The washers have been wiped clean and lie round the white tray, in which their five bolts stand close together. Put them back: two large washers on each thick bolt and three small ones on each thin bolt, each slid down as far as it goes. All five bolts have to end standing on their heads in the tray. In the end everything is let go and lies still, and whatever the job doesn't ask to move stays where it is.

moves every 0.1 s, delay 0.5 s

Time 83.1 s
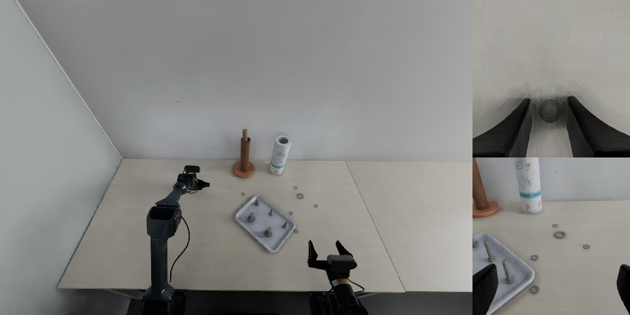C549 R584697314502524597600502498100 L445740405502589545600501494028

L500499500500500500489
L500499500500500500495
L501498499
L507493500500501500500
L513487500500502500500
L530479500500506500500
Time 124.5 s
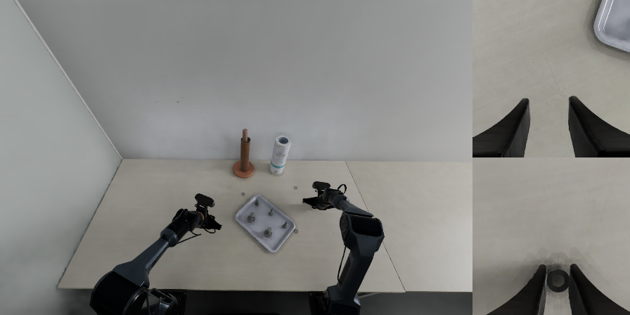C549 R603737372506595530598500482018 L470710342517589541591501459032

R449477464501488499500
R457485465501489499500
R464490468501490499500
R474497475501492499500
R480502481502494499500
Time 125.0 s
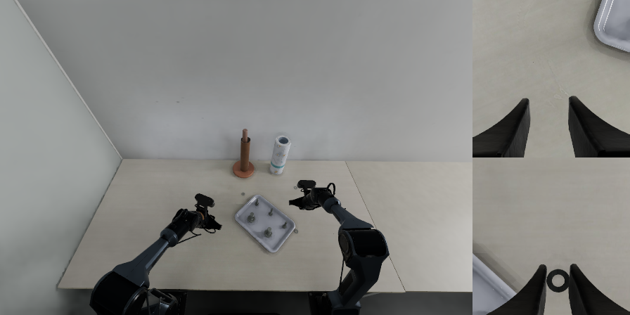C549 R579723363500595531600501499018 L470710342517589541591501459032

R489504491503497499500
R494503499504498500500
R498499505504499500500
R499496507504500500500
R500495507503500500500
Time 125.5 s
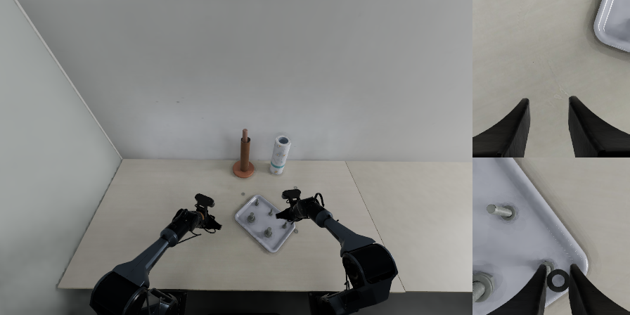C549 R561720348496596529599500514018 L470710342517589541591501459032

R501495506503500500500
R501495506
R500495506
R500495505
R500495504
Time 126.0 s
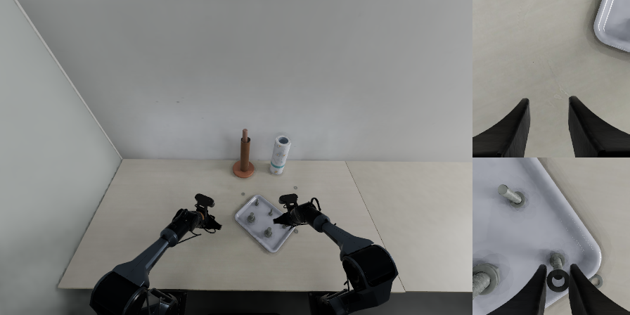C549 R559723346495596529599500516018 L470710342517589541591501459032

R500496504
R499496503
R499497503
R499497502
R499498502
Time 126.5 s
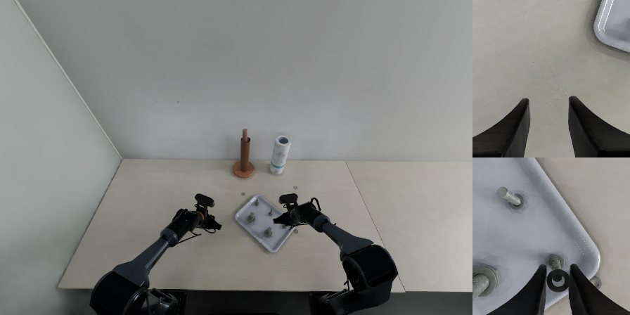C549 R559723346496595530599499517018 L470710342517589541591501459032

hold
hold
hold
hold
R500502498
